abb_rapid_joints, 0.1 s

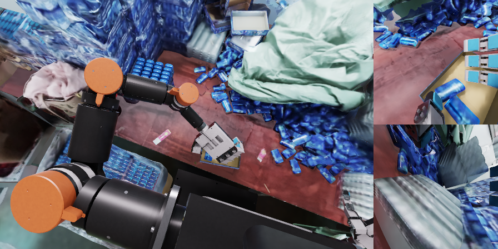R joints 91 -58 11 79 -105 -128 -41, 279 -477 146, 79 1 -61, -32 86 -40, 142, tips -101 -34 149, -164 -200 127, -134 -219 125, -105 -237 123. L joints -21 87 -154 88 -14 35 133, 333 102 56, 61 -2 -79, -5 -100 -1, 64, tips -101 57 140, -113 137 142, -85 152 141, -54 161 135. Camera 85 158 939, 31 10 -95, 30 -95 0
T_ROB_R: MoveAbsJ [91.1,-58.5,10.5,79.3,-105.2,-128.4,-41.3], vmax, fine, tool0;
T_ROB_R: g_MoveTo 141.5;
T_ROB_R: Set_thumb [-101.5,-33.6,149.5];
T_ROB_R: Set_index [-163.8,-200.2,126.9];
T_ROB_R: Set_middle [-134.5,-218.5,124.7];
T_ROB_R: Set_ring [-105.4,-236.9,122.8];
T_ROB_L: MoveAbsJ [-21.3,87.4,-154.1,88.2,-14.3,35.1,132.9], vmax, fine, tool0;
T_ROB_L: g_MoveTo 64.1;
T_ROB_L: Set_thumb [-101.1,56.8,140.3];
T_ROB_L: Set_index [-112.8,137.0,142.4];
T_ROB_L: Set_middle [-84.9,152.2,140.8];
T_ROB_L: Set_ring [-53.8,160.9,135.4];

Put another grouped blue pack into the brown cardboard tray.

T_ROB_R: Set_thumb [-101.6,-33.6,149.5];
T_ROB_L: MoveAbsJ [-25.6,86.5,-153.6,91.1,-18.3,32.6,132.9], vmax, fine, tool0;
T_ROB_L: g_MoveTo 67.7;
T_ROB_L: Set_thumb [-100.9,57.4,140.1];
T_ROB_L: Set_index [-112.7,136.7,142.4];
T_ROB_L: Set_middle [-84.8,151.9,140.8];
T_ROB_L: Set_ring [-53.7,160.7,135.3];
